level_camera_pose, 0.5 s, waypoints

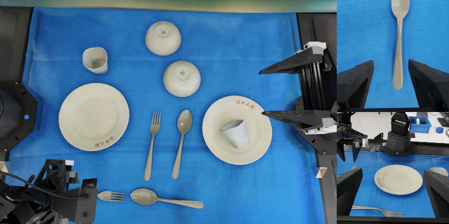R 182 366 125, -100 0 -2, -2 -4 100, 67. L -212 582 -59, 16 99 -1, -5 -1 -100, 37. Camera 678, 2 97 24, 100 -2 0
R546592281400500498498496600067 L447645235516599499495499400037

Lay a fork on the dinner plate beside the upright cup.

R546591281400500498498497600067 L448665232518598498493500400038
